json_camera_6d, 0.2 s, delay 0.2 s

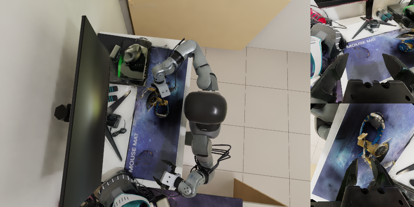R 35 -68 987, 12 49 86, -94 34 -6, 29. L 20 319 848, -72 -29 63, 47 -87 15, 82. Camera 1058, 0 -18 -98
{"right": {"position": [0.035, -0.068, 0.987], "rotation": [0.318, 0.805, -0.500, -0.940, 0.336, -0.056], "gripper": 0.029}, "left": {"position": [0.020, 0.319, 0.848], "rotation": [-0.504, -0.407, -0.762, 0.475, -0.867, 0.149], "gripper": 0.082}}

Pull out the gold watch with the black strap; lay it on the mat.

{"right": {"position": [0.037, -0.058, 1.001], "rotation": [0.322, 0.805, -0.498, -0.938, 0.343, -0.053], "gripper": 0.028}, "left": {"position": [0.020, 0.319, 0.848], "rotation": [-0.504, -0.407, -0.762, 0.475, -0.867, 0.149], "gripper": 0.082}}
